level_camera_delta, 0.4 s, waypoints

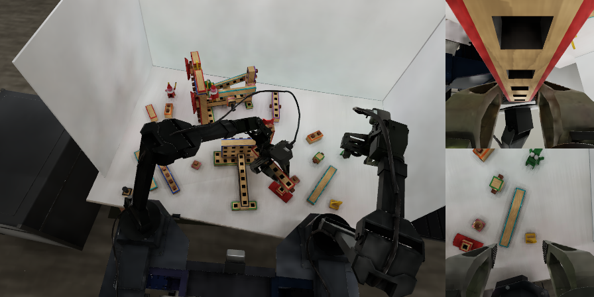R 422 730 387, 8 98 18, 93 -1 -37, 55. L 204 815 358, 49 69 -53, 80 -12 59, 31. Camera 996, 1 87 50, 100 -1 0

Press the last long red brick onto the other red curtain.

R500500500500500500501 L525488512492488490469
